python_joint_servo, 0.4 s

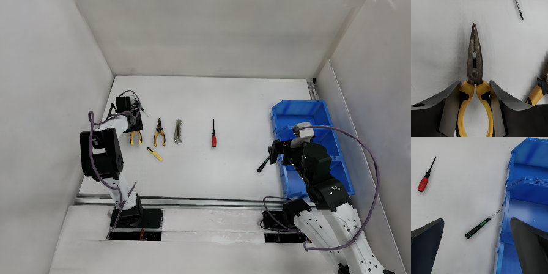R joints 21 28 42 -36 8 3, 219 -244 243, 91 20 -36, 21 -98 0, 89. L joints 8 103 63 -16 -3 -3, 410 374 44, 54 14 -83, 23 -97 -1, 40. Camera -165 34 972, 50 0 -87, 1 -100 1
right.servo_j([0.370, 0.491, 0.728, -0.621, 0.137, 0.050])
right.gripper.move(0.089)
left.servo_j([0.142, 1.806, 1.092, -0.273, -0.057, -0.060])
left.gripper.move(0.040)

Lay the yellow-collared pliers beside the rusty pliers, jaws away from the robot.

left.servo_j([0.151, 1.799, 1.036, -0.114, -0.041, -0.028])
left.gripper.move(0.000)
